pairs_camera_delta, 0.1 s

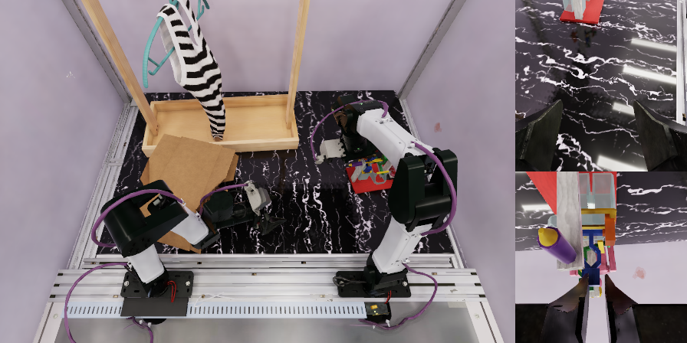R 357 -50 854, 40 37 84, -8 -90 43, 17. L 63 110 823, 95 -21 23, 29 82 -50, 77. Camera 853, -2 -51 -86

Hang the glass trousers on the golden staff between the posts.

R: position x=-2 y=-7 z=-6 rotation rx=-0.2 ry=+0.0 rz=-0.1 grip=-17 | L: position x=+0 y=+0 z=+0 rotation rx=-0.1 ry=+0.1 rz=+0.0 grip=+1
